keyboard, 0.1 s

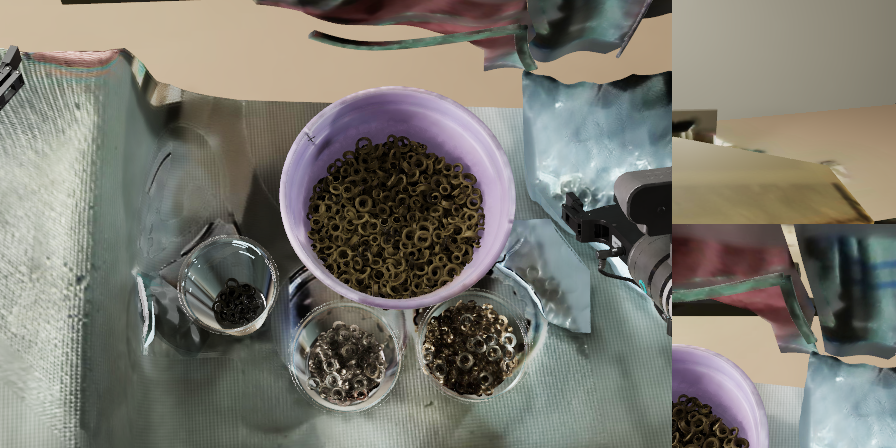R 270 886 300, -12 75 64, 99 3 15, 47. L -332 750 395, 21 26 94, 97 2 -22, 64. Camera 1063, 0 95 30, 100 0 0

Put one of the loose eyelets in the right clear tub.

R> a14 f1 s3 k3 e2 l1 x12
